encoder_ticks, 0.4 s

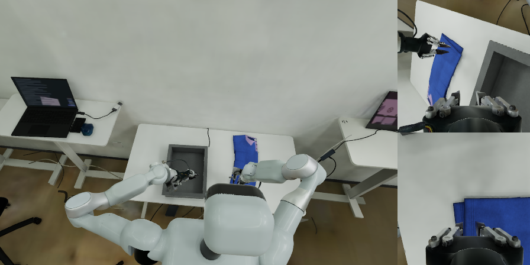R joints 43 61 -124 96 77 -23 -9, 445 -199 43, 10 11 -99, 96 -26 7, 24. L joints 10 -23 46 -118 30 -13 33, 422 71 200, 33 -63 -71, -25 67 -70, 31. Camera -105 45 1452, 56 2 -83, 8 -100 2
2538,2743,634,3138,2925,1787,1943,24,2157,1791,2566,702,2385,1902,2418,31

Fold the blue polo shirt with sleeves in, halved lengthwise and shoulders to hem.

2512,2760,631,3115,2932,1803,1950,24,2157,1791,2566,702,2385,1902,2418,30
